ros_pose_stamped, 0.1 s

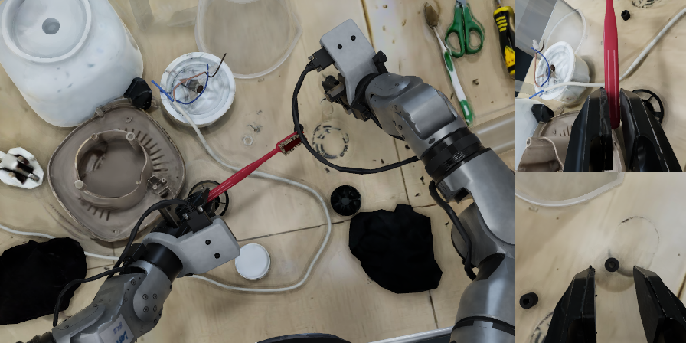R 412 -121 41, 50 26 -83, 45 -90 -1, 27. L 264 72 96, 67 -52 -53, -73 -38 -57, 10. Camera 113 30 964, 20 -3 -98, -14 -99 0
right_pose: {position: {x: 0.4116, y: -0.1212, z: 0.0414}, orientation: {x: -0.930, y: -0.217, z: -0.286, w: 0.073}}
right_gripper: {position: 0.0269}
left_pose: {position: {x: 0.2642, y: 0.0720, z: 0.0962}, orientation: {x: -0.672, y: 0.558, z: -0.487, w: 0.016}}
left_gripper: {position: 0.0096}

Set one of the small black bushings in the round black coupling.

right_pose: {position: {x: 0.4171, y: -0.1209, z: 0.0378}, orientation: {x: -0.931, y: -0.218, z: -0.286, w: 0.070}}
right_gripper: {position: 0.0282}
left_pose: {position: {x: 0.2642, y: 0.0720, z: 0.0962}, orientation: {x: -0.672, y: 0.558, z: -0.486, w: 0.016}}
left_gripper: {position: 0.0000}
